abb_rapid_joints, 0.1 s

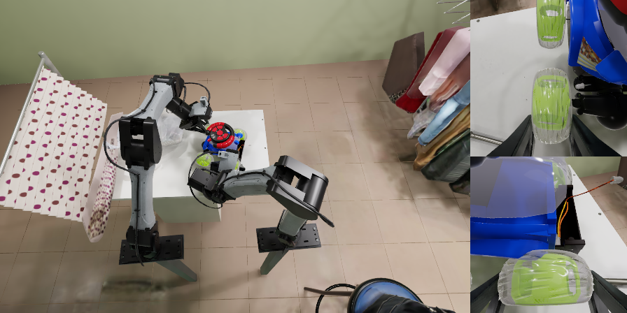R joints 61 90 41 -25 55 69, 254 -55 79, 80 -25 -54, -29 -96 1, 71. L joints -12 135 120 -78 42 95, 415 30 101, -18 -64 -75, -96 26 0, 33. Camera -196 -41 941, 49 -3 -87, -8 -100 -1
T_ROB_R: MoveAbsJ [61.0,89.6,41.4,-24.8,55.3,68.9], vmax, fine, tool0;
T_ROB_R: g_MoveTo 70.8;
T_ROB_L: MoveAbsJ [-11.9,134.6,119.6,-78.3,41.5,94.9], vmax, fine, tool0;
T_ROB_L: g_MoveTo 32.8;

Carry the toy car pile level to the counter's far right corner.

T_ROB_R: MoveAbsJ [52.7,81.6,33.8,-10.3,54.2,49.2], vmax, fine, tool0;
T_ROB_R: g_MoveTo 58.0;
T_ROB_L: MoveAbsJ [-9.0,135.3,122.3,-70.8,41.6,89.5], vmax, fine, tool0;
T_ROB_L: g_MoveTo 19.8;
